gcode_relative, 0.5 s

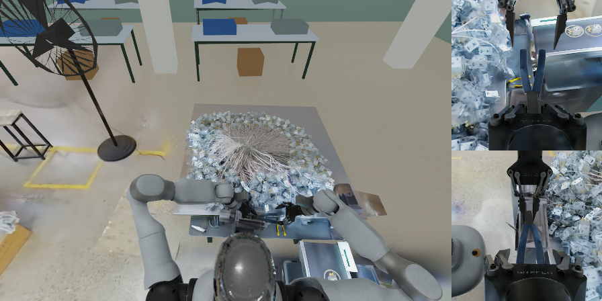R 393 -222 258, 19 53 -83, 98 -15 13, 76. L 409 -129 210, 1 -63 -78, -99 9 -9, 20. Camera -129 46 1280, 69 0 -72, 2 -100 2

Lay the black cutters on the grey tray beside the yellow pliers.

T1 G91 G1 X5.4 Y15.4 Z-26.4 A-0.1 B0.6 C0.8 S76.4
T2 G91 G1 X0.0 Y0.0 Z0.0 A0.0 B0.0 C0.0 S0.0
